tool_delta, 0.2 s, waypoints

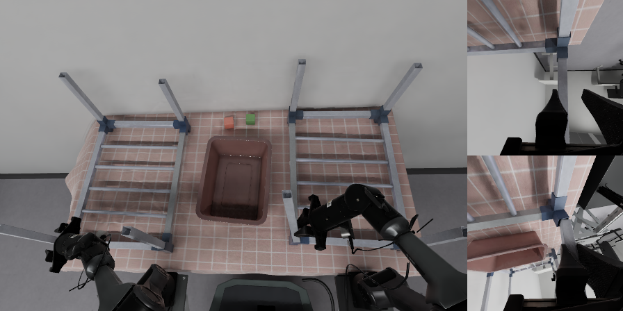R 108 790 134, -57 80 -16, -4 -23 -97, 20. L -584 770 108, -85 51 16, -19 0 -98, 49. Camera 941, -8 90 42, 100 9 0

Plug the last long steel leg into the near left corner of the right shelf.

R502491501506501502480 L500500500500500500501
